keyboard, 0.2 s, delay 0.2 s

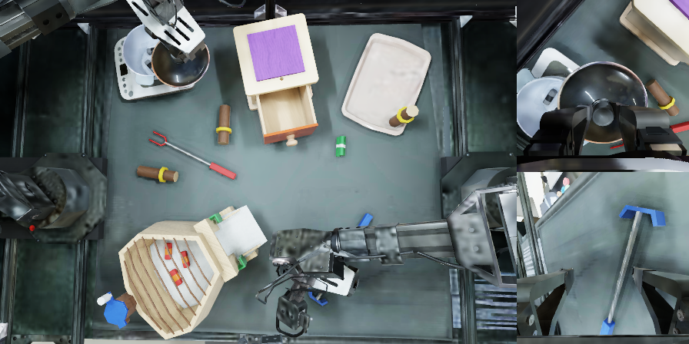R 149 654 -162, 56 72 -41, -71 67 22, 64. L -175 564 289, 2 100 -1, 74 -2 -68, 24. Camera 702, -3 100 9, 100 3 0

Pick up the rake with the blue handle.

R> f2 i3 j4 L> d19 r1 s15 e4 l1 x24
